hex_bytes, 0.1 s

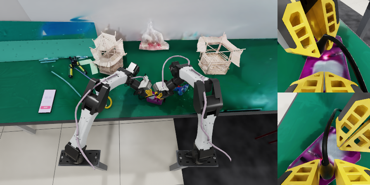R 115 874 460, -66 71 -22, -39 -8 92, 16. L 72 884 471, 83 44 -35, -38 -2 -92, 0. Camera 929, 0 88 48, 100 0 0

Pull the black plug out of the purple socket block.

7FE7F480C8187E780AFFF8137FE7F97FC805807FFF
